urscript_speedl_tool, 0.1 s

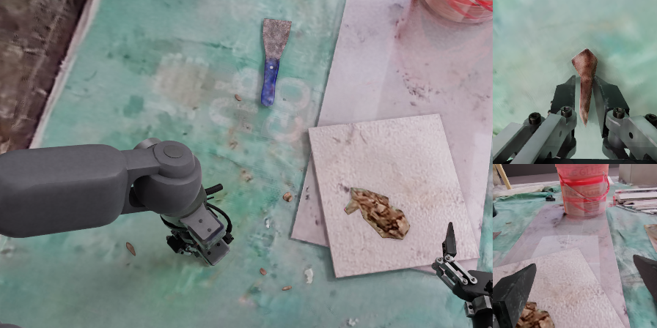R 359 834 228, 14 26 95, 99 0 -15, 88. L -79 1015 236, 11 99 -12, -74 0 -68, 16. Camera 1028, 0 93 37, 100 0 0

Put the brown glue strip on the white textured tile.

speedl(in_tool([0.000, 0.000, 0.000, 0.00, 0.00, 0.00]), a=5) # right
rq_move(0) # right
speedl(in_tool([0.018, -0.009, -0.077, 0.00, 0.00, 0.00]), a=5) # left
rq_move(255) # left
